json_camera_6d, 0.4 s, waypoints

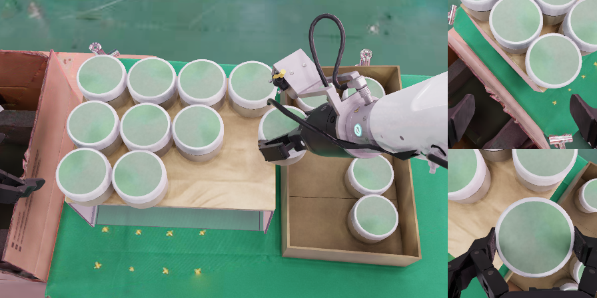R 98 -28 786, -27 -1 96, 83 -52 23, 84. L -299 19 720, 33 5 94, 70 66 -28, 96. Camera 969, 0 -39 -92
{"right": {"position": [0.098, -0.028, 0.786], "rotation": [-0.495, -0.856, -0.148, 0.826, -0.516, 0.225], "gripper": 0.084}, "left": {"position": [-0.299, 0.019, 0.720], "rotation": [0.632, -0.752, -0.185, 0.700, 0.657, -0.280], "gripper": 0.096}}

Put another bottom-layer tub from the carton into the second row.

{"right": {"position": [0.064, -0.030, 0.797], "rotation": [-0.498, -0.854, -0.148, 0.825, -0.519, 0.223], "gripper": 0.070}, "left": {"position": [-0.299, 0.019, 0.720], "rotation": [0.634, -0.751, -0.184, 0.699, 0.658, -0.279], "gripper": 0.096}}
